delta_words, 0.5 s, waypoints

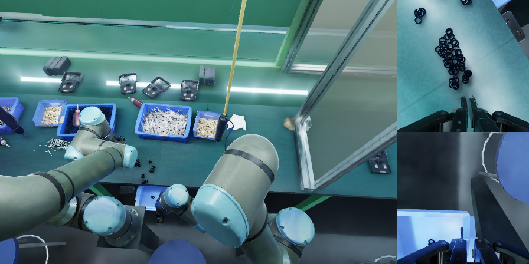R -162 1059 232, -34 94 5, -5 3 -100, 7. L -359 969 456, 0 100 0, -60 0 -80, 6. Camera 1002, 1 86 51, 100 -1 0

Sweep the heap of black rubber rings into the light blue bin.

R right 0 tipaway 0 close 7 L right 2 down 2 near 22 ccw 18 open 1
